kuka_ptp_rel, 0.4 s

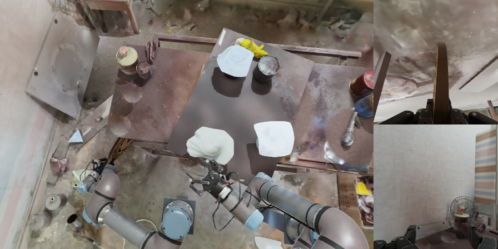R joints 146 -70 132 121 -93 -179, 235 258 1128, 60 80 -7, 80 -60 0, 76. L joints 160 25 43 -148 -144 106, 285 848 280, 73 -37 -57, 48 88 5, 19. Camera 172 278 2103, 23 2 -97, 9 -100 0

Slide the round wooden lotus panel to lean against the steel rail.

R: GRIP(76.0)
L: PTP_REL {A1 -0.43, A2 -1.09, A3 3.06, A4 -4.22, A5 -0.55, A6 -4.11}
L: GRIP(0.2)
